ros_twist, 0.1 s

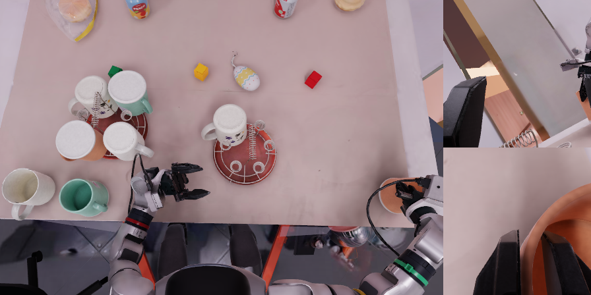R 230 -489 101, 71 -11 -70, -27 -96 -12, 12. L 234 21 195, -7 -84 54, -81 -27 -52, 54. Camera 137 -5 853, 26 -3 -97, -2 -100 2

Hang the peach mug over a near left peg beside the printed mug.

right_twist: {linear: {x: 0.049, y: 0.082, z: 0.010}, angular: {x: 0.19, y: -0.18, z: 0.27}}
right_gripper: {position: 0.000}
left_twist: {linear: {x: 0.000, y: 0.000, z: 0.000}, angular: {x: 0.00, y: 0.00, z: 0.00}}
left_gripper: {position: 0.055}
